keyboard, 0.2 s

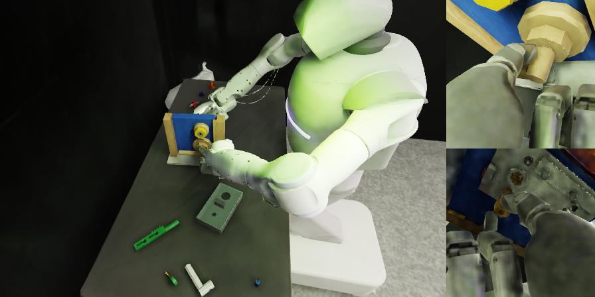R -103 748 831, -5 35 -93, 97 -20 -13, 14, tips -47 -80 195, -46 -102 195, -29 -73 101, -9 -76 96, 11 -84 87. L -91 744 712, -32 12 94, 15 99 -7, 16, tips -42 84 192, -44 113 194, -23 80 98, -2 81 92, 15 86 84. Camera 826, 0 72 70, 100 0 0

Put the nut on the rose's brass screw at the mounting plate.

R> s2 x14 L> x16
